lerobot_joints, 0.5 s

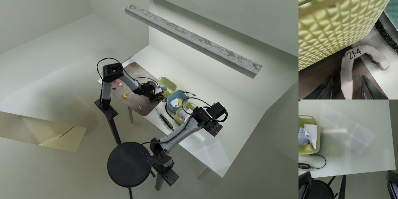R joints -12 77 99 -83 -6 -12, 279 -351 317, 49 0 -87, 2 -100 1, 98. L joints -32 104 43 14 -5 -5, 363 102 14, 61 -28 -74, -42 -91 -1, 38. Camera -263 -464 1207, 39 41 -82, 73 -68 0
{"right_j1.pos": -11.9, "right_j2.pos": 76.6, "right_j3.pos": 98.6, "right_j4.pos": -82.8, "right_j5.pos": -5.9, "right_j6.pos": -11.9, "right_grip.pos": 100, "left_j1.pos": -31.9, "left_j2.pos": 104.4, "left_j3.pos": 43.1, "left_j4.pos": 13.6, "left_j5.pos": -4.8, "left_j6.pos": -4.7, "left_grip.pos": 39}

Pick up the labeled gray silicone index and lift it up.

{"right_j1.pos": -11.9, "right_j2.pos": 76.6, "right_j3.pos": 98.6, "right_j4.pos": -82.8, "right_j5.pos": -5.9, "right_j6.pos": -11.9, "right_grip.pos": 100, "left_j1.pos": -31.8, "left_j2.pos": 105.2, "left_j3.pos": 44.8, "left_j4.pos": 12.9, "left_j5.pos": -4.7, "left_j6.pos": -4.7, "left_grip.pos": 27}
